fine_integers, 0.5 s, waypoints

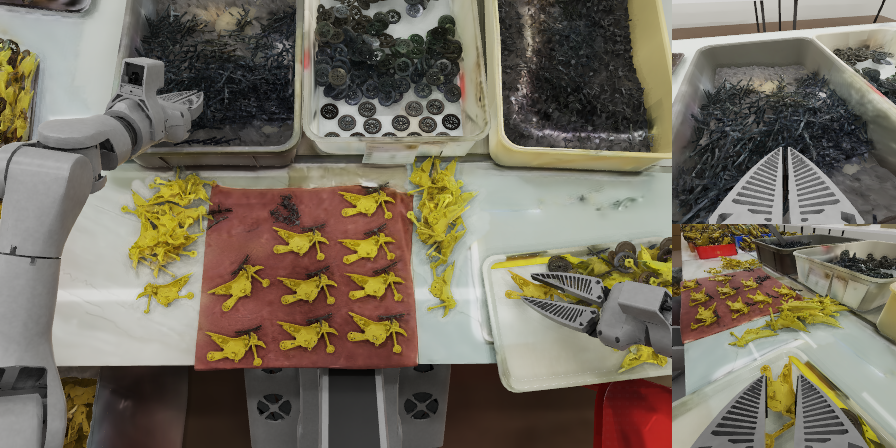R 418 -325 43, 38 66 -64, 86 -50 0, 38. L 783 296 96, 70 -19 -69, -26 -96 0, 4. Camera 298 32 830, 30 0 -95, -1 -100 0
41843,-32452,4278,-21852,-12546,-10151,3762,78268,29585,9557,27694,-3684,11838,376

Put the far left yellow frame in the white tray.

41858,-32170,2972,-21753,-12548,-10168,0,78286,29597,9555,27748,-3594,11854,1532
